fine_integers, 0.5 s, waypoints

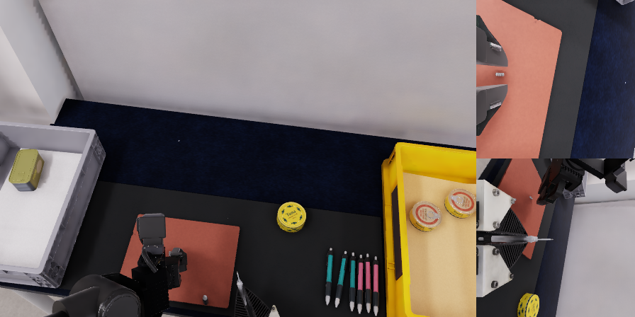R 421 14 89, 85 47 -24, 49 -87 0, 10. L 507 205 42, 63 15 -77, 23 -97 0, 23. Camera 167 -16 1001, 54 9 -83, 16 -99 0
42128,1386,8851,-21801,-5727,-17119,974,50719,20538,4226,-28627,-3291,-10413,2325

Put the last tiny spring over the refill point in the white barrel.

42113,1373,8832,-21810,-5745,-17131,0,50758,20735,1842,-28579,-3401,-10402,1178
